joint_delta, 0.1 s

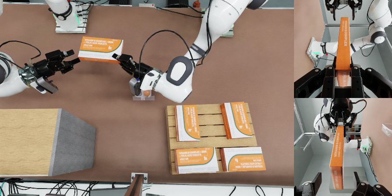R joints 6 25 -11 -108 70 63 -48, 461 -290 354, -47 88 2, -2 1 -100, 64. L joints -24 44 -13 -78 -83 98 31, 465 -108 354, -51 -86 -2, -1 -2 100, 25. Camera 876 35 1040, -32 0 -95, -2 100 0

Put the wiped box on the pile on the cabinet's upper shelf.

R534440511423513562495489 L500500500500500500500475
